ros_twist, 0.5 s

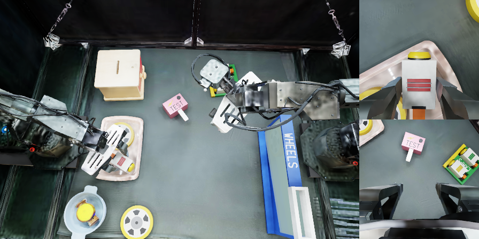R 54 -66 227, 32 29 -90, 80 -59 9, 52. L -73 222 66, -10 -21 -97, -89 46 -1, 40. Camera -201 28 784, 36 2 -93, 4 -100 -1

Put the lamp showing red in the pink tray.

right_twist: {linear: {x: -0.008, y: 0.006, z: 0.008}, angular: {x: 0.05, y: 0.03, z: -0.04}}
right_gripper: {position: 0.048}
left_twist: {linear: {x: 0.000, y: 0.000, z: -0.032}, angular: {x: 0.00, y: 0.00, z: 0.00}}
left_gripper: {position: 0.000}
